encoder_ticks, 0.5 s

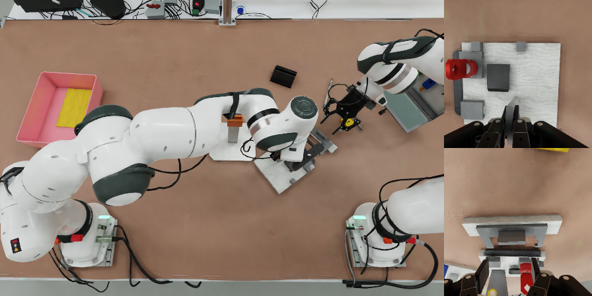R joints 1 13 1 -138 37 115 23, 354 -388 85, -44 51 -74, -75 -66 -1, 58. L joints -72 47 -1 -75 -1 125 72, 231 -195 104, -1 -6 -100, -60 80 -4, 9. Camera -96 30 1036, 36 0 -93, 0 -100 0
2062,2196,2055,477,2472,3361,2313,58,1224,2585,2039,1198,2039,3465,2863,9

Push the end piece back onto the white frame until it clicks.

2062,2184,2056,469,2473,3362,2313,58,1224,2601,2038,1217,2032,3454,2874,0
